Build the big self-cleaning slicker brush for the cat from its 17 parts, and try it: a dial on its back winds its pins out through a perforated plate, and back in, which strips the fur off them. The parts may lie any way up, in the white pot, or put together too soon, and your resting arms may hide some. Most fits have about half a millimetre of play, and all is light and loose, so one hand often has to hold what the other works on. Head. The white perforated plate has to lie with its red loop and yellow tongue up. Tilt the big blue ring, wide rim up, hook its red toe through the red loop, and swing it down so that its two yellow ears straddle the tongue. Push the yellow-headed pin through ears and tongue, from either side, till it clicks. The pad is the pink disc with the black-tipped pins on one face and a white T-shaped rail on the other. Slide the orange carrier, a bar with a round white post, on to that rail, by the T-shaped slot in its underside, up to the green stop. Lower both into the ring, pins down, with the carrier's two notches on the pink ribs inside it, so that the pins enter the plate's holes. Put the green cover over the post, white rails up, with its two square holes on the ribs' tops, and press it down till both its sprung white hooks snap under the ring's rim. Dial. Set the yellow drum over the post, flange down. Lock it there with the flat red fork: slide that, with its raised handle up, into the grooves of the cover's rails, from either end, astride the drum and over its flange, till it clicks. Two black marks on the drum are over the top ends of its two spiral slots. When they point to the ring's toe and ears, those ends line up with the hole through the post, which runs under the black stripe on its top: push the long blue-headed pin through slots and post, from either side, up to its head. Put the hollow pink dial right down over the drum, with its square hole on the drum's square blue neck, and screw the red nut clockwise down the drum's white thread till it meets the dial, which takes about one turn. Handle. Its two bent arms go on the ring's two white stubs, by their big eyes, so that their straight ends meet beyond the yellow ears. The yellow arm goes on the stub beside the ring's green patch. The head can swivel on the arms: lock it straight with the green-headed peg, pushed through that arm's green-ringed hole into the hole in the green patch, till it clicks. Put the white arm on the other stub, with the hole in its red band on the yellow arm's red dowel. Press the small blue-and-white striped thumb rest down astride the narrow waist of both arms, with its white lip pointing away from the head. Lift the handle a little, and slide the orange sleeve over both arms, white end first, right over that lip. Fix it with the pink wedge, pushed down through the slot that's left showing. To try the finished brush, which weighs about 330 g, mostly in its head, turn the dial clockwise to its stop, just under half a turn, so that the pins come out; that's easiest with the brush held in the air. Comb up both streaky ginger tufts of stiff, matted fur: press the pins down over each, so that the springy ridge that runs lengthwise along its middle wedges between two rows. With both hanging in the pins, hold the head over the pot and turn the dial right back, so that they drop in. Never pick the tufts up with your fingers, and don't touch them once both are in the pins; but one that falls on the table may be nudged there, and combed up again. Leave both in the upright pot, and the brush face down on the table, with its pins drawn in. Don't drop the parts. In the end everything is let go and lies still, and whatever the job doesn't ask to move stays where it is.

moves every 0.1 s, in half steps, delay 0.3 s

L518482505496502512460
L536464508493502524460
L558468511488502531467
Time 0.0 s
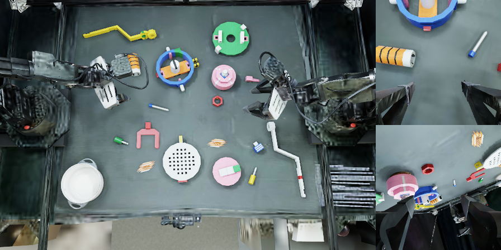C576 R546720322428568513457471415067 L453737337544588517465500594066

L566484509486504534486
L570500507483506535495
L567508505482508534500
L550504505488506521500
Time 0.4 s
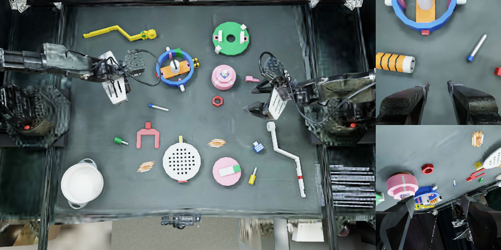C576 R546720322428568513457471415067 L459735338527596510467499594021

L532512503493504510500
L520518502
L518522503499502502500
L518516505
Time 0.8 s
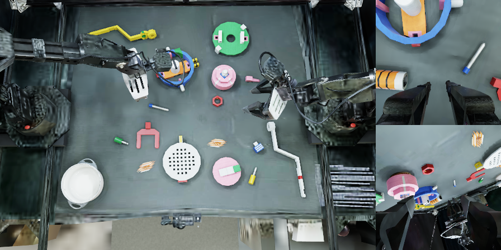C576 R546720322428568513457471415067 L467738338511599501470502595020

L517510504
L517506504
L515504503
L515504503
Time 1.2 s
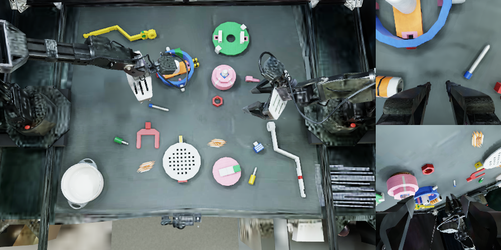C576 R546720322428568513457471415067 L468743338508600500470502595020

L512502504
L509504504
L507504500
L506502502
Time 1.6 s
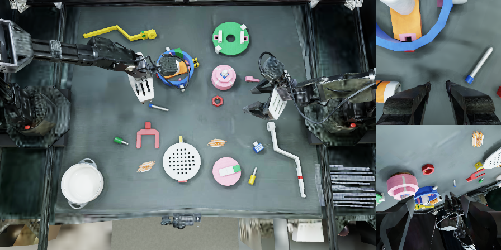C576 R546720322428568513457471415067 L468745338509600501470502595020

L504500501
L504496501
L504496501
L503494499
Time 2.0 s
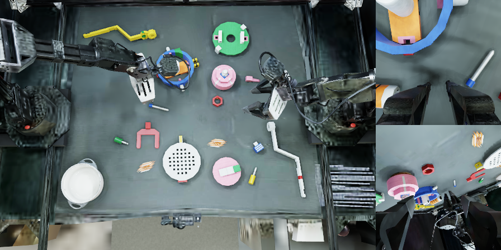C576 R546720322428568513457471415067 L469746338509600501470502595020

L503494499
L503494499
L503494499
L503494499
L500494500
L502494501
L503494499
L503494502
L502494501
L502494501
L503494502
L503494499
L503494499
L502496501
L503494499
L502494501
L503494502
L503494499
L503494502
L503494499
L503494499
L503498499
L502502501
L503504502
L502506501
L502504501
L502504501
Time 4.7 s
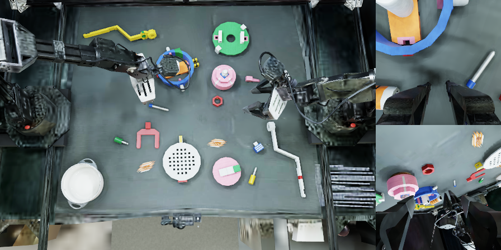C576 R546720322428568513457471415067 L469747338510600501470502595020

L500506500
L499508502
L500506500
L502506501
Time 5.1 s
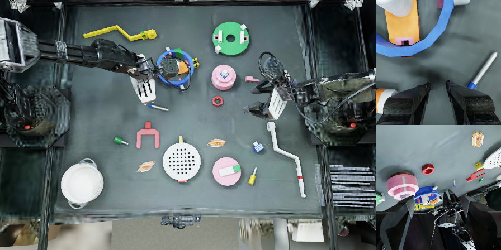C576 R546720322428568513457471415067 L470748338510600501470502595020

L500506500
L500506500
L500500500
L500500500
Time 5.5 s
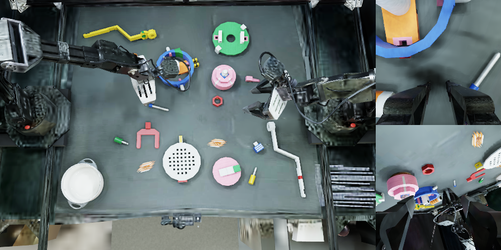C576 R546720322428568513457471415067 L470750338510600501470502595020

L498500499
L498498499
L498494499
L498494499
L499490497
L501488498
L504488501
L503490499
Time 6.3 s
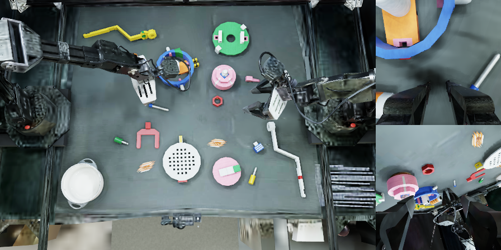C576 R546720322428568513457471415067 L470750338510600501470502595020

L504490501
L504490501
L504492501
L504492501
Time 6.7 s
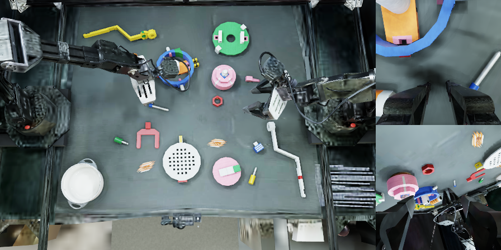C576 R546720322428568513457471415067 L469750338509600501470502595020

L507492500
L504492501
L507492500
L504494501
L504492501
L506492502
L504492501
L506492502
L504492501
L506492499
L504494501
L506492502
L507492500
L504492501
L504492501
L504492501
L504492501
L506492502
L504494501
L504492501
L504494501
L506492502
L506492499
L504492501
L504492501
L504494501
L504496501
L506496502
L504496501
L504496501
L504496501
L504496501
L504496501
L504494501
L506494499
L504494501
L504494501
L504494501
L504496501
L503496499
L504496501
L504496501
L503496499
L503496499
L503496499
L504496501
L503496499
L504494501
L503496499
L504494501
L503496499
L502496501
R485504504507496490460 L502466501501500498500
R468508507513492477460 L498436503501498498500
R464506507513492477466 L502424508
R463504504510494478486 L499418519502494489500
R464504502509492480495 L490416529504488488500
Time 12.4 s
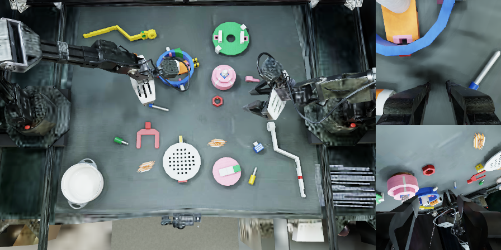C576 R544721323432572514458477412035 L468747338508600500470502595020

R462504498510490478500 L481412535505486486500
R472502495507492486500 L482434526502490489500
R474506492506490485500 L475438522504490491500
R472508491505488482500 L467436523504488491500
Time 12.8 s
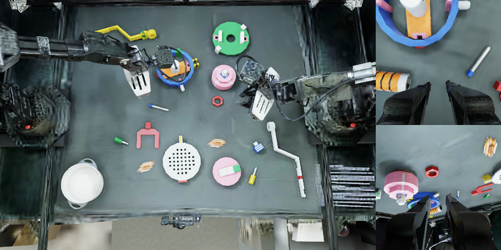C576 R538723324443580516460490409021 L466734342512599502466502594020

R468510490505486479500 L461424524504486491500
R474502489505490486500 L471442521503488492500
R476508486501488484500 L467446516503488492500
R472514481502482480500 L460440516504488491500
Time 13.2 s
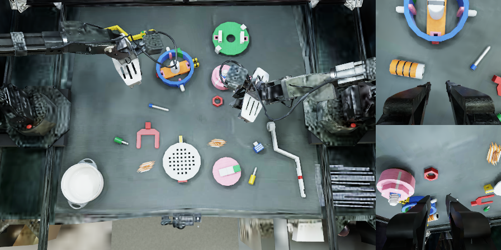C576 R534726323452586516466498406021 L461724346517598505460502591020

R469514481502484480500 L455438515504488491500
R468516476500482478500 L453438516504486491500
R468520468497478476500 L448440515504486491500
R472514473496480481500 L456450511503488492500
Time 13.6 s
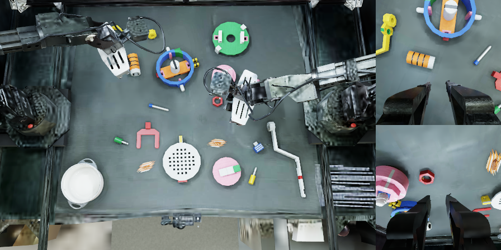C576 R530730321462591514474504403021 L454714348521597508454503589020

R472518466495478479500 L474470506502492497500
R471520461493474475500 L492490502
R478514468494482484500
R480512472494484488500
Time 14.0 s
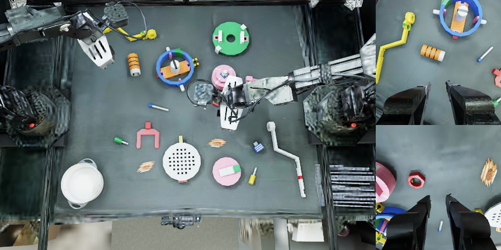C576 R526735317475596508488505401021 L447706351525596512447503585020

R480512472492484490500
R482512473492484490500 L500496500
R484506474494486491500
R486498481496492495500
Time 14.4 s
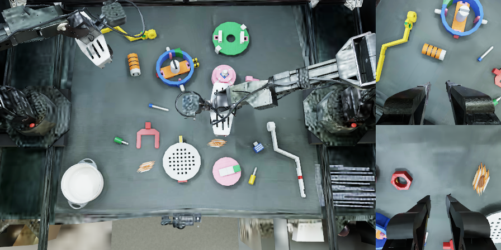C576 R523740313486599502500502400021 L447706351524596512447503585020

R490498486
R492498490
R493498493
R493498493
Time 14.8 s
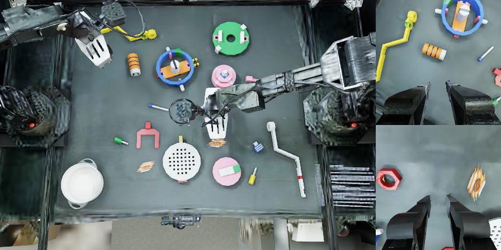C576 R522743310491600499506500400021 L447706351524596512447503585020

R493500493
R496500492
R496498492
R497494493
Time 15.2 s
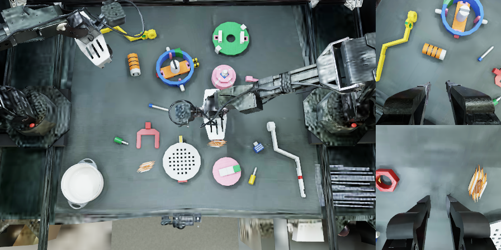C576 R521745310491600499506500400021 L447706351524596512447503585020

R500492493
R500490493
R500490493
R502490494
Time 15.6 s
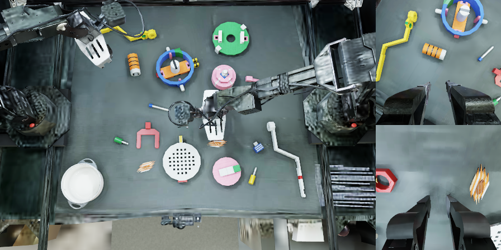C576 R520746310491600499506500400021 L447706351524596512447503585020

R500490493
R502490494
R500490493
R502490494
R502490494
R500488493
R502490494
R502490494
R502490494
R503490492
R500490493
R499490494
R499490497
R499490497
R501490498
R499490497
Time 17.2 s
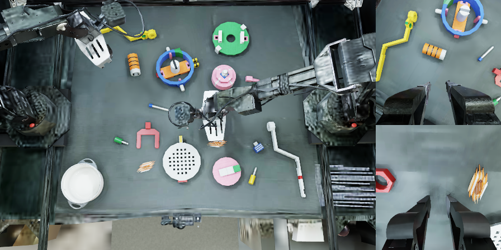C576 R521747310491600499506500400021 L447706351524596512447503585020

R501492498
R498490499
R501492498
R499490497
R498492499
R499498497
R498500499
R501504498
R501506498
R501508498
R504506498
R504502498
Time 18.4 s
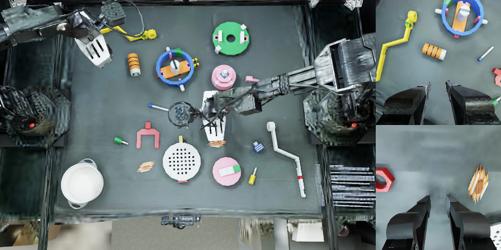C576 R520747310490599499506500400021 L447706351524596512447503585020

R504502498
hold
R501504498
R501506498
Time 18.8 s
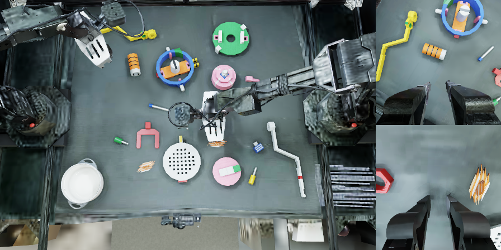C576 R520748310490599499506500400021 L447705351524596512447503585020

R504508498
R504508498
R503508499
R504506501
R504506498
R506506499
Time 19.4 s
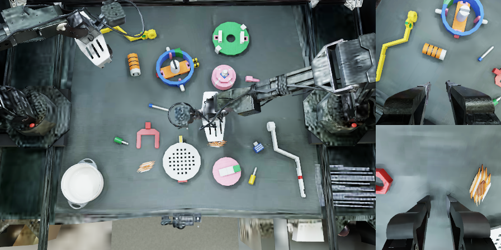C576 R520748310489599499506500400021 L447705351524596512447503585020

R506506499
R506506499
R506506499
R506508499
R506506499
R506508499
R508508498
R506506499
R506506499
R507476505 L526506487491490499507
R509448508500502500500 L553512476484478499507
R509442511 L553514473486480500500
R507436532499510504500 L552514468484484501500
R514440553499516504500 L552514468484480501500
R519438571501522506500 L558516465483478500500
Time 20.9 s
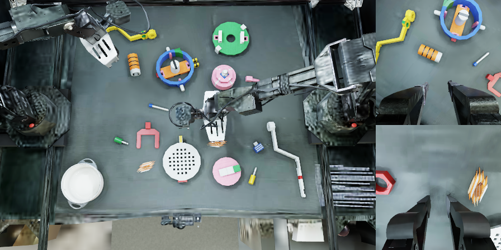C576 R522744310491600499507500400021 L453707348524597508438509578027

R517456553499516504500 L538512473489488502500
R523458548499516504500 L538512473489488502500
R527456553501518503500 L543514466488482504500
R533448564501522503500 L550520459485478504500
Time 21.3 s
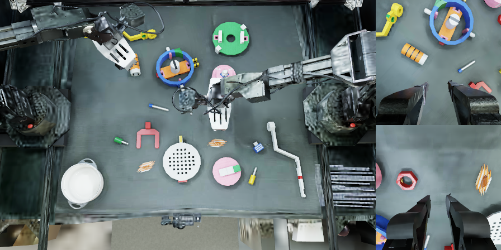C576 R524736319489599500497500400021 L461709344523597502430515569027

R524460550501516503500 L534512468491488503500
R529462547499516504500 L536514466491486503500
R537458548501518503500 L541520462488482504500
R544450560501522506500 L547524453487478505500
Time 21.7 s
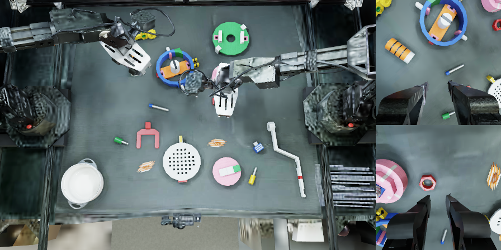C576 R528730327488599501488500401021 L469712339521598497422519560027

R531464546501518503500 L531516466491488503500
R536466542501518503500 L532516464491488503500
R545462543501520503500 L536520459489482505500
R556456553502524504500 L544526447487478508500
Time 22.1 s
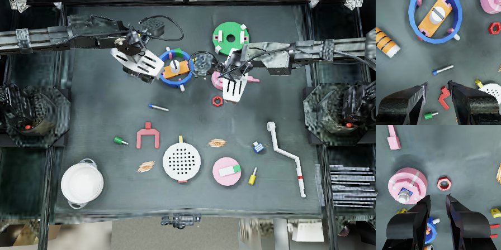C576 R534724335487599502478499402021 L475715333519598493415520549027

R538468541501518503500 L530516460491486506500
R544470535501518503500 L527518458491486506500
R554468535501520503500 L530524453490482508500
R565460543501524503500 L537530443489478509500
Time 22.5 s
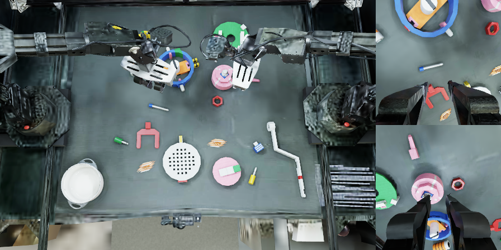C576 R541718342486599504468500405021 L482719327517598488409520537027

R545472533501518503500 L525518457494488505500
R548476529502520501500 L523520455493488507500
R558474525502522501500 L525524449492482509500
R572468533501526503500 L530532438490478510500
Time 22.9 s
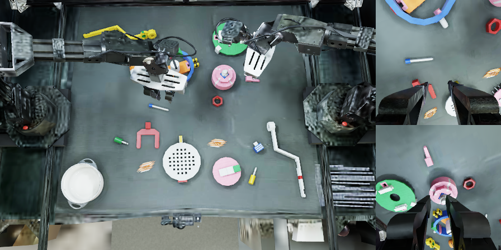C576 R550713348485599506458499409021 L487724320514598484405517525027

R553478525499520502500 L517520454494486508500
R552480519502520501500 L517522451494486508500
R554482513500518500500 L520524450493482510500
R559482514500520500500 L519530445492482512500
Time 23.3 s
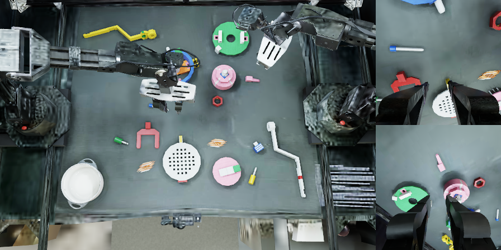C576 R559709353484598509447499415021 L492729312510598481402513512027

R547484516500520500500 L514522451494488508500
R541488511500516500500 L509518462497492505500
R537492506500514500500 L504514469497492505500
R532492507500512500500 L504514473498492503500
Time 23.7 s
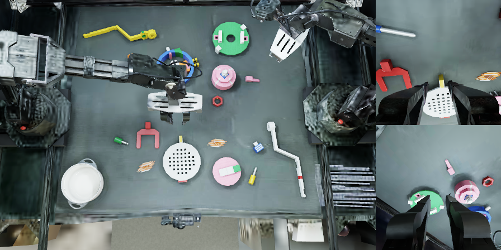C576 R567705355485598511440499420021 L496734305507597478400507501027

R528494505500510500500 L504508476496494502500
R524498504500510500500 L502508480
R519498504500508500500 L501506481499498502500
R517498504498508499500 L500504486499498502500
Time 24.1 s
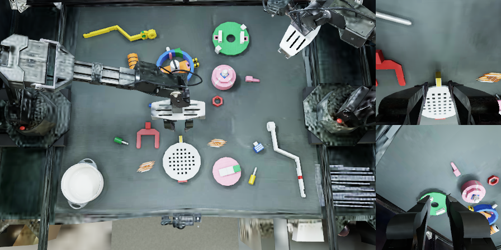C576 R572703355484598513435499424021 L497738301505597477400505496027

R517500504498506499500 L500502483
R518500503498508499500 L500502486499498502500
R515500503498506499500 L499502484
R511500502 L497498486
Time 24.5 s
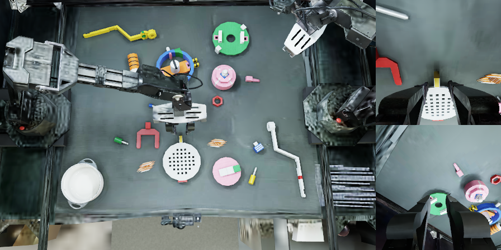C576 R575703356484598513433499426021 L498739300505597476400504495027

R506502502 L498494489
R506504502 L497494491
R506504502 L497492491
R503502502 L498494492
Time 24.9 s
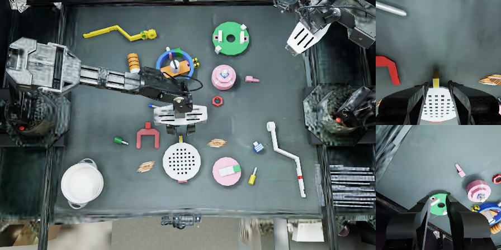C576 R576702356485598514431499427021 L499741299504597476400503494027

R502502501 L496492492
R504504501 L497492491
R503502502 L497492491
R503502502 L496494492
R503502502 L496492492
L496494492
R503502502 L496494492
L496494492
L496494492
L496494495
L498494496
L497494498
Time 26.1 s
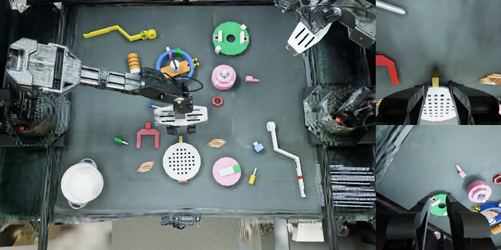C576 R577702356485598513431499428021 L499741298504597476400503494027

L497494498
L497494498
L498494499
L498494499
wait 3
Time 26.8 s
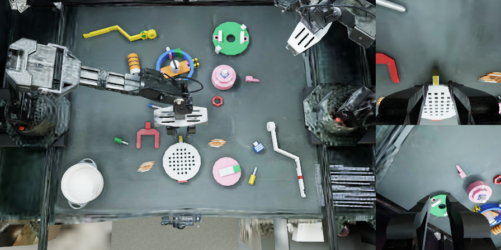C576 R577703356485598513431499428021 L499740297504597476400503494027

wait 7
L499512497500498500500
L498524496
L497528493
L499530494499498502500
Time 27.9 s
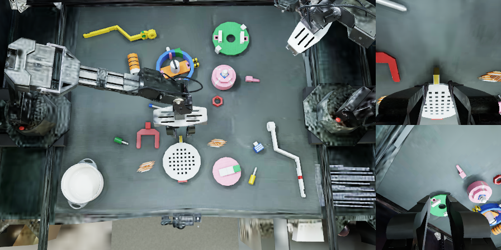C576 R577703356485598513431499428021 L498740297504597476400503493027

L498534496
L497534498
L497528498
L496526499
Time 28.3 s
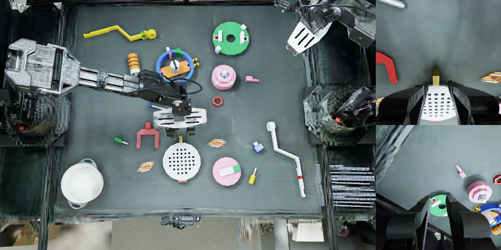C576 R577703356485598513431499428021 L499742296506597476400504492027

L494530498
L497530498
L496530499
L494524501
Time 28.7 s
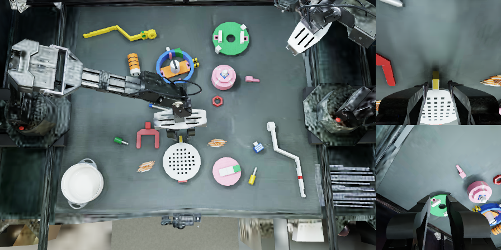C576 R577703356485598513431499428021 L499744296506597475400504492027

L496518499
L496518499
L496518499
L496518499
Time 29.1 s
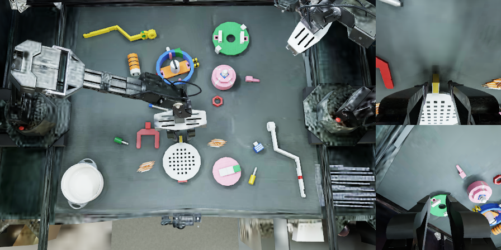C576 R577703356485598513431499428021 L499746296506597476400504491027

L496518499
L496518499
L496518499
L497516501
L496516499
L496516499
L496516499
L494518501
L494518501
L497514501
L498512499
L499510502
L497512501
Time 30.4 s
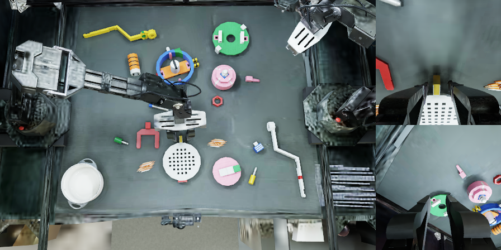C576 R577703356485598513431499428021 L498746296505597475400503491027

L497510501
L497510501
L497510501
L497510501
L499510502
L497510501
L498508499
L500506500
L497508501
L500512500
L500516500
L498518499
L500512500
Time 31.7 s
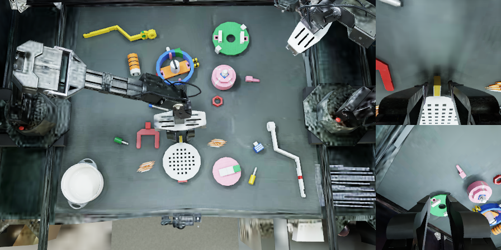C576 R577703356485598513431499428021 L498747296505597475400503492027

L499508502
L497506501
L499502502
hold
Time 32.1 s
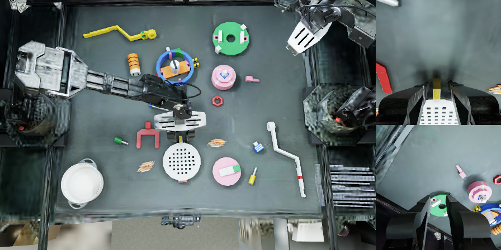C576 R577703356485598513431499428021 L498748296505597475400503492027

L497504501
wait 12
L500500500498500499473
L500500500498500499473
L502500501498500499486
L503498502500500500491
L502498501500500500491
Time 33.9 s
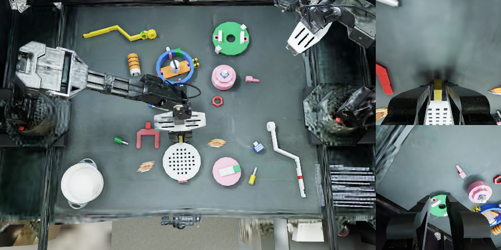C576 R577703356485598513431499428021 L498749296505597475400503493010

L503498502501498498491
hold
L503498502
L502498504
L503498502
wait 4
L502468501499506497491
L504438501498512492491
L510426500497526483491
L518428498497534473491
